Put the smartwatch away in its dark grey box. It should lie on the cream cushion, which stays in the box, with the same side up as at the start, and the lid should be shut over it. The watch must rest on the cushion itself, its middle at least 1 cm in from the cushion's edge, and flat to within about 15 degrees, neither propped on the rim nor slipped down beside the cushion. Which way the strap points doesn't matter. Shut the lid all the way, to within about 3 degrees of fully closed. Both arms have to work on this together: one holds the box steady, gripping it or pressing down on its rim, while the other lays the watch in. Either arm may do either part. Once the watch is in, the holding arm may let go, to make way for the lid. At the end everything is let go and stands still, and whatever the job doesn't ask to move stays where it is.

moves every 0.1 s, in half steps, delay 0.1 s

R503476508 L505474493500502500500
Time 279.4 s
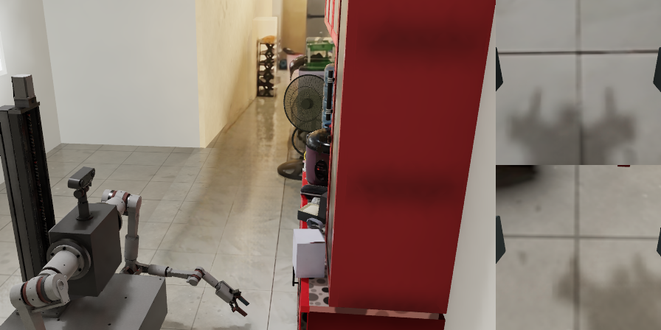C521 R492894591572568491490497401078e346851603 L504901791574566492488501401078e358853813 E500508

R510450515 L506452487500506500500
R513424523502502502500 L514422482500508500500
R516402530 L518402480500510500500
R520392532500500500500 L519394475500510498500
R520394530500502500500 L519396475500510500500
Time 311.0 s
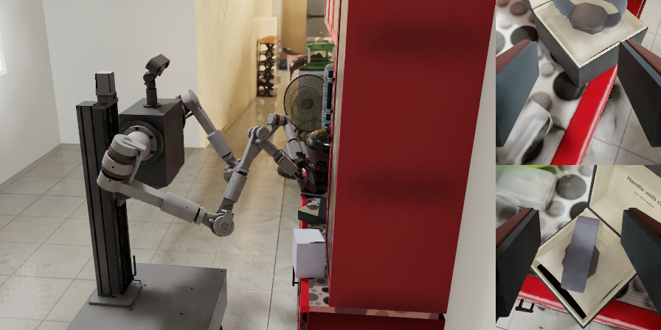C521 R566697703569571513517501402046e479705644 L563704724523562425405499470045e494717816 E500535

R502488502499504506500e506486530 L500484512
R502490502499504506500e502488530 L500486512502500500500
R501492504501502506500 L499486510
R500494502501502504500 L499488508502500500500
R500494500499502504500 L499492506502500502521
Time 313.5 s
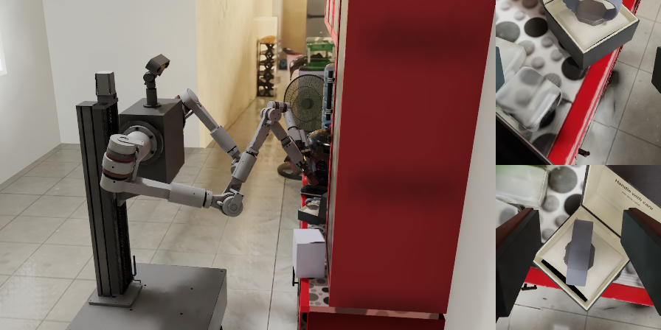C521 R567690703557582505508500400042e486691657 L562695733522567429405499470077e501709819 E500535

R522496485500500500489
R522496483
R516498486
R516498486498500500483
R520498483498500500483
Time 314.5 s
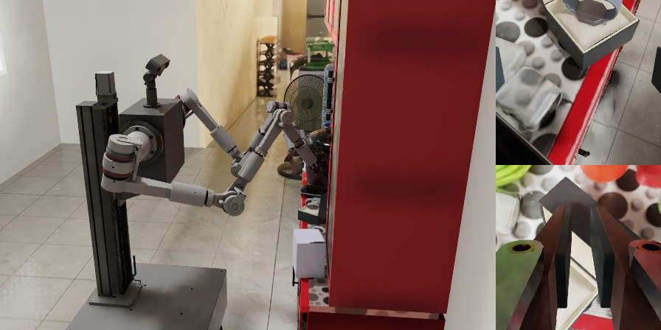C521 R578689695557582504508500400011e488688653 L562695733522567429405499470077e501709819 E500535

R518504486500500500489
R520506483
R522506483
R518506484
R514510486
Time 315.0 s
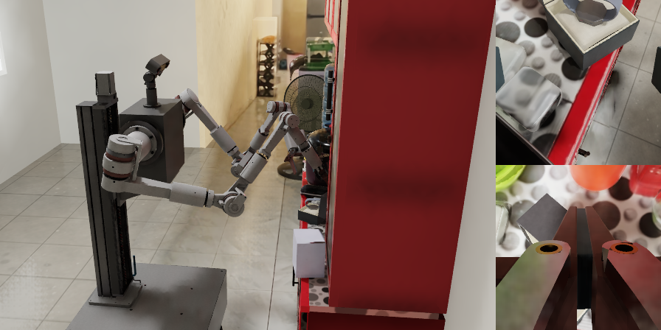C521 R583691691556582504508500400000e489688652 L562695733522567429405499470077e501709819 E500535

R515518488
R515522488
R515522488e493510505
R509524493e491514507
R502528498
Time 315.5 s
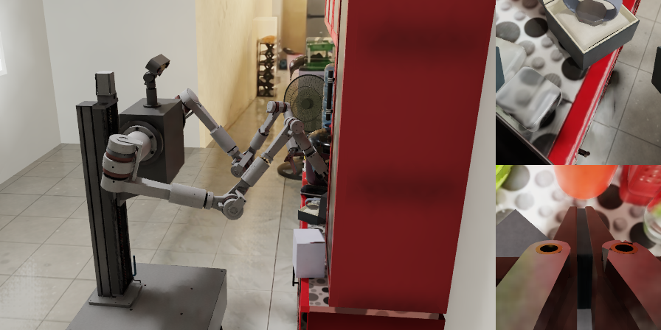C521 R588695688557582504508500400000e488689650 L562695733522567429405499470077e501709819 E500535

R500520498
R492510503
R485502512
R482496514
R480492517
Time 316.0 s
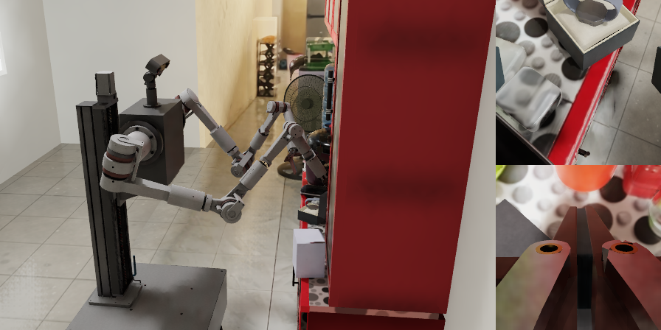C521 R586698689557582504508500400000e487692651 L562695733522567429405499470077e501709819 E500535

R484492514
R484494514
R480496517
R478496519
R483496512
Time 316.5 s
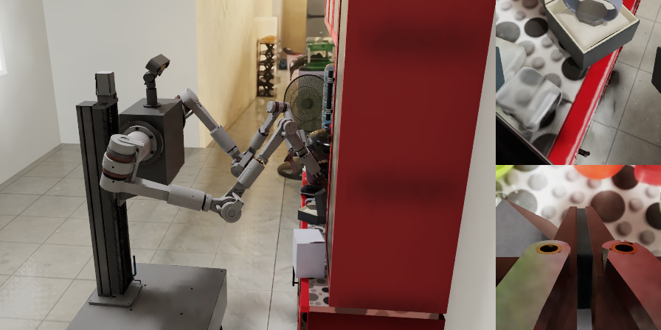C521 R581697693557582504508500400000e486693654 L562695733522567429405499470077e501709819 E500535

R486498514
R482502516
R478502517
R478502517
R485502512
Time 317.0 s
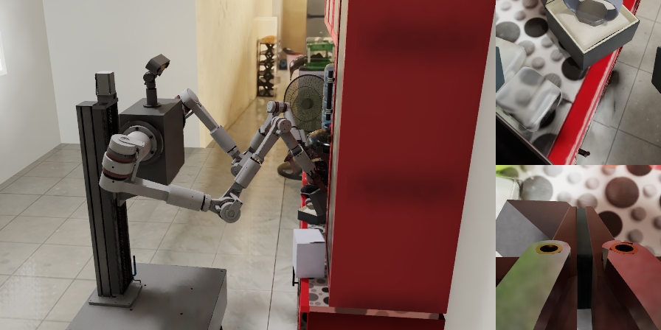C521 R576697696556582505508500400000e484694656 L562695733522567429405499470077e501709819 E500535

R485504512
R482506514
R480508517
R484508514
R484512514
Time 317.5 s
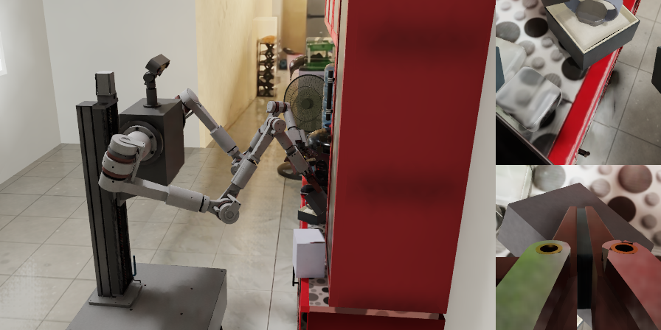C521 R572698700556582505508500400000e482696658 L562695733522567429405499470077e501709819 E500535

R482514514
R481514512e496510497
R485512512e497508492
R493506505
R493508505
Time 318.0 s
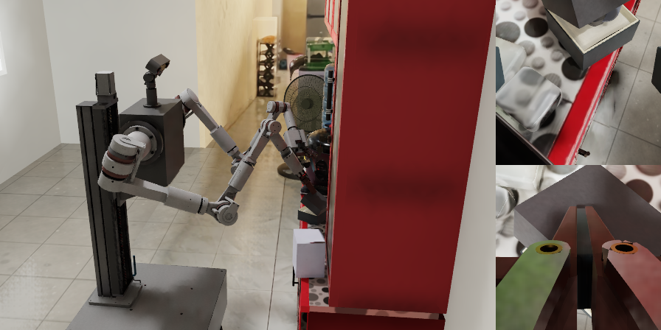C521 R567701704556582505508500400000e480699658 L562695733522567429405499470077e501709819 E500535

R493512507
R493514507
R491512505
R493510505
R495510505e501502490
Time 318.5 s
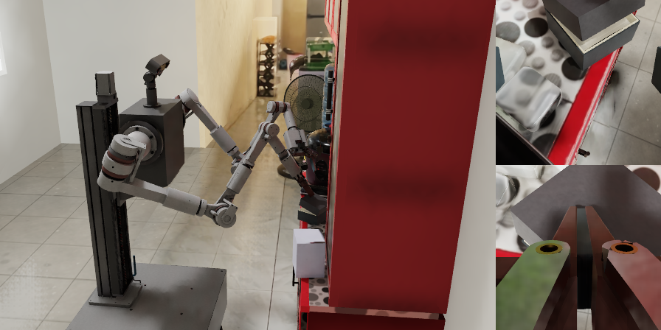C521 R565704705556583504508500400000e479702658 L562695733522567429405499470077e501709819 E500535

R495508505e503502490
R498504500
R496504501
R496506502
R496508502
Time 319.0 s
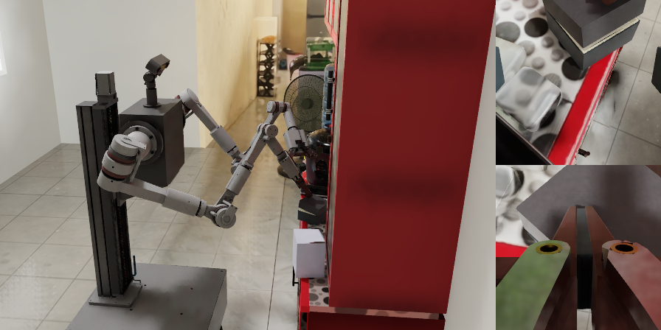C521 R564706707556583505508500400000e479703658 L562695733522567429405499470077e501709819 E500535

R496508502
R496508502
R496506502
R498508502e503500490
R498508502e504500487
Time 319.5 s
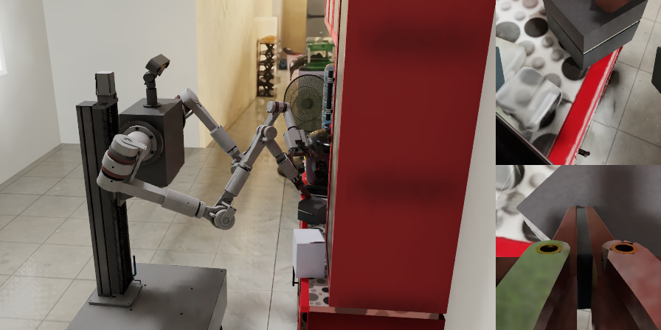C521 R563708707556583505508500400000e478704657 L562695733522567429405499470077e501709819 E500535

R500508498
R498508500
R498506500
hold
hold
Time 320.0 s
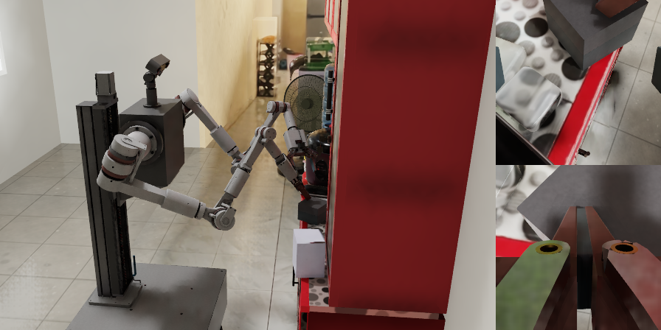C521 R562709708557582505508500400000e478704656 L562695733522567429405499470077e501709819 E500535

hold
hold
R500486500500500500514
R500472500500500500510
R492462497500500502525
R487452492500500500517
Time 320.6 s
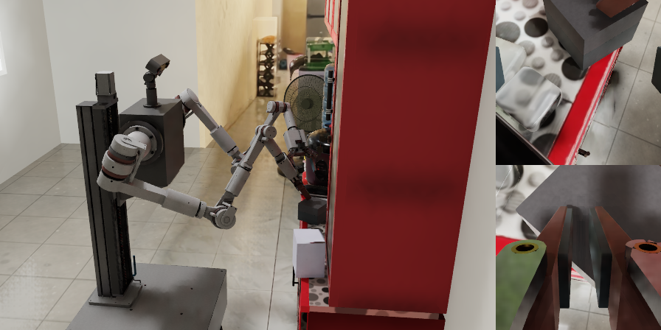C521 R562707707556583504508500400012e479703656 L562695733522567429405499470077e501709819 E500535

R480454488500500498528
R474458487500500500519
R474460485500500500529
R476460485500500498520
R476460485500500500529
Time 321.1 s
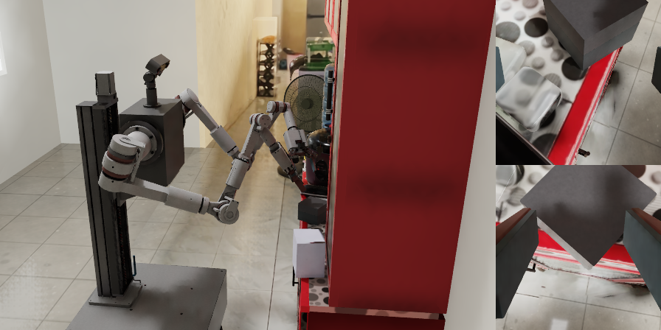C521 R555696703556583504508499400053e482698656 L562695733522567429405499470077e501709819 E500535

R474460485500500500519
R485476492502500498512
R498494498
hold
hold
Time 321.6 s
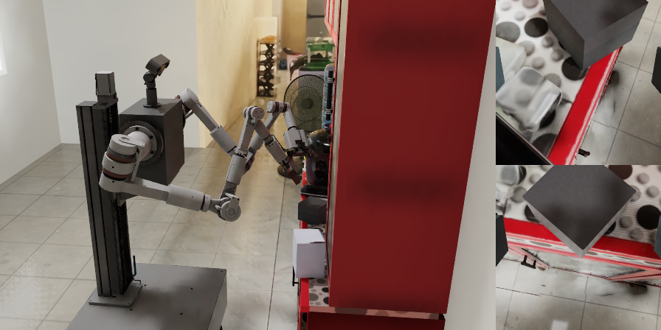C521 R551689701557582504508500400076e484695656 L562695733522567429405499470077e501709819 E500535

hold
hold
hold
hold
hold
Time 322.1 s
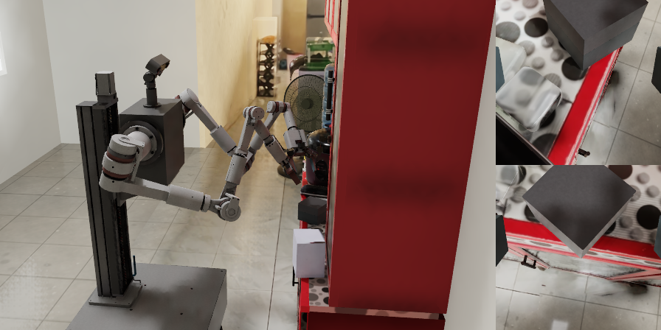C521 R551689701557582504508500400076e484695656 L562695733522567429405499470077e501709819 E500535

hold
hold
hold
hold
hold
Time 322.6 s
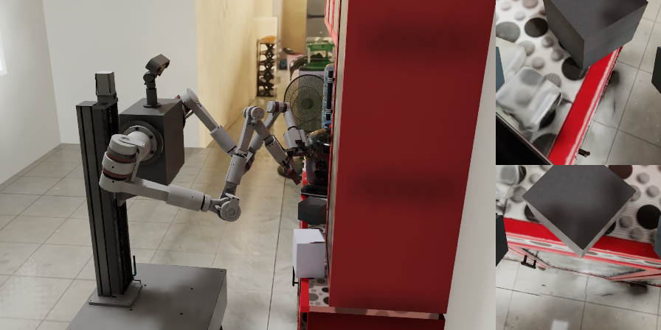C521 R551689701557582504508500400076e484695656 L562695733522567429405499470077e501709819 E500535

done
